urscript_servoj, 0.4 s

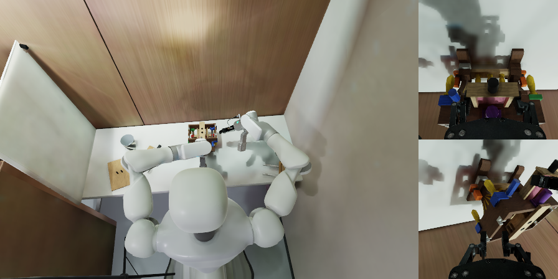R joints 109 35 -125 -65 -49 -50 -10, 591 -138 184, 29 55 -79, -36 82 44, 23. L joints -108 7 120 -84 14 -8 -58, 526 -10 130, 50 -2 -87, 4 100 0, 60. Camera -136 -29 1298, 52 -2 -85, -7 -100 -3
servoj([1.8968, 0.6041, -2.1828, -1.1329, -0.8512, -0.8730, -0.1722]) # right
rq_move(172) # right
servoj([-1.8787, 0.1282, 2.0959, -1.4695, 0.2451, -0.1450, -1.0158]) # left
rq_move(38) # left

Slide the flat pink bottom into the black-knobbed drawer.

servoj([-1.8605, 0.1068, 2.1009, -1.3916, 0.2528, -0.1886, -0.9955]) # left
rq_move(187) # left
